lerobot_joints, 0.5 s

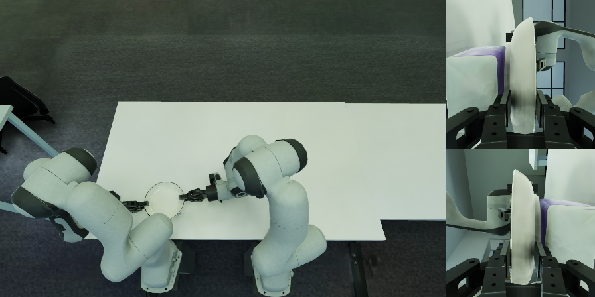R joints 23 27 6 -149 106 94 -132, 233 157 90, -21 98 0, 0 0 -100, 25. L joints 45 30 19 -144 -40 78 47, 196 329 92, 21 -98 0, 0 0 100, 25. Camera -88 -39 1172, 48 2 -88, 3 -100 0
{"right_j1.pos": 22.6, "right_j2.pos": 26.9, "right_j3.pos": 6.3, "right_j4.pos": -149.4, "right_j5.pos": 105.9, "right_j6.pos": 93.7, "right_j7.pos": -132.4, "right_grip.pos": 29, "left_j1.pos": 45.2, "left_j2.pos": 30.0, "left_j3.pos": 19.4, "left_j4.pos": -143.6, "left_j5.pos": -39.9, "left_j6.pos": 77.9, "left_j7.pos": 47.4, "left_grip.pos": 29}

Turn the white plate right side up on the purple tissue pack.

{"right_j1.pos": 22.6, "right_j2.pos": 26.8, "right_j3.pos": 6.3, "right_j4.pos": -149.5, "right_j5.pos": 105.9, "right_j6.pos": 93.6, "right_j7.pos": -132.1, "right_grip.pos": 47, "left_j1.pos": 45.3, "left_j2.pos": 30.0, "left_j3.pos": 19.4, "left_j4.pos": -143.6, "left_j5.pos": -39.9, "left_j6.pos": 77.9, "left_j7.pos": 47.3, "left_grip.pos": 47}
